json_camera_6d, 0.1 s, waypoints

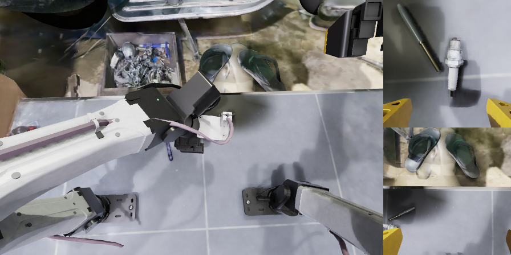R 285 -143 302, -4 -20 98, 100 -5 3, 94. L 21 9 506, 33 14 93, -6 99 -13, 67. Camera 719, 2 -30 -95
{"right": {"position": [0.285, -0.143, 0.302], "rotation": [-0.043, -0.978, -0.202, 0.998, -0.049, 0.029], "gripper": 0.094}, "left": {"position": [0.021, 0.009, 0.506], "rotation": [0.941, 0.011, -0.339, -0.057, 0.990, -0.126], "gripper": 0.067}}

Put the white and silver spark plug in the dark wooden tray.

{"right": {"position": [0.285, -0.143, 0.302], "rotation": [-0.043, -0.978, -0.202, 0.998, -0.049, 0.029], "gripper": 0.094}, "left": {"position": [0.028, 0.017, 0.513], "rotation": [0.933, 0.027, -0.358, -0.083, 0.986, -0.142], "gripper": 0.066}}
